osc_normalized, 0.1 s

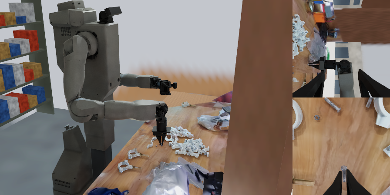R 550 -245 67, 2 2 -100, 99 16 2, 7. L 484 141 257, 68 -73 0, -1 0 100, 49. Camera 971 -1650 883, -32 88 -34, 94 34 0

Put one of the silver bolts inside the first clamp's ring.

[-0.083, -0.043, -0.009, 0.005, 0.004, 0.022, 1.00, 0.000, 0.000, 0.000, 0.000, 0.000, 0.000, -0.12]
